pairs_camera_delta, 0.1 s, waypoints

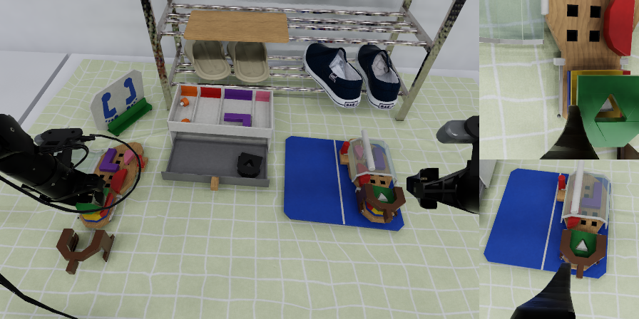R 299 35 472, -4 -1 100, 100 -1 4, 65. L -296 76 599, 15 47 87, 99 -2 -16, 51. Camera 579, 2 -64 -77

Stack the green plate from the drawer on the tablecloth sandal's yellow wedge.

R: position x=+0 y=+0 z=+0 rotation rx=+0.0 ry=+0.6 rz=-0.7 grip=+1 | L: position x=+0 y=+6 z=+10 rotation rx=-0.1 ry=+0.1 rz=+0.2 grip=-41
